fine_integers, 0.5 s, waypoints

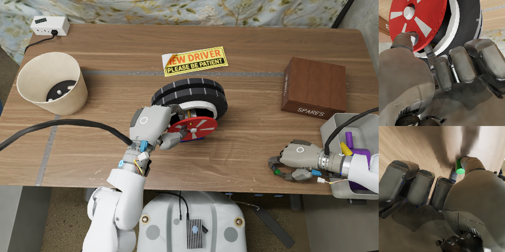R 357 -288 14, -11 13 -98, -77 -64 0, 13, tips -32 -161 231, -31 -183 231, -9 -152 134, 12 -153 130, 32 -156 123. L 444 21 222, 35 -42 -84, 93 26 25, 12, tips -49 157 225, -50 178 225, -23 155 128, -2 156 126, 18 165 120. Camera 163 4 823, 41 0 -91, 0 -100 0
35693,-28847,1407,-27717,12998,2440,1293,-3174,-16091,23069,-3074,-18304,23141,-949,-15182,13398,1198,-15322,12960,3211,-15609,12323,44362,2101,22202,16236,19903,-1539,1153,-4915,15726,22463,-4951,17785,22531,-2306,15548,12764,-216,15634,12596,1838,16453,11954

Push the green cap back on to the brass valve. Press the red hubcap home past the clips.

35696,-28747,1408,-27717,12998,2440,0,-3174,-16089,23070,-3073,-18305,23141,-947,-15177,13404,1198,-15323,12959,3211,-15610,12322,43924,3254,24487,16223,19911,-1527,1412,-4910,15737,22459,-4948,17780,22528,-2306,15548,12764,-216,15634,12596,1838,16453,11953
